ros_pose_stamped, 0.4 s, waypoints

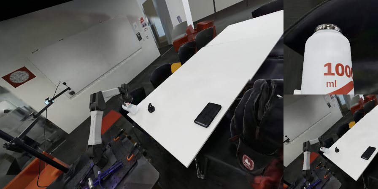R 438 356 109, 0 72 -70, 100 2 2, 71. Camera 190 -600 618, 37 81 -45, 68 -57 -47
pose: {position: {x: 0.4378, y: 0.3560, z: 0.1094}, orientation: {x: -0.640, y: -0.663, z: -0.279, w: 0.270}}
gripper: {position: 0.0712}

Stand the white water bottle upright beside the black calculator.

pose: {position: {x: 0.4351, y: 0.3510, z: 0.0720}, orientation: {x: -0.647, y: -0.661, z: -0.265, w: 0.273}}
gripper: {position: 0.0735}
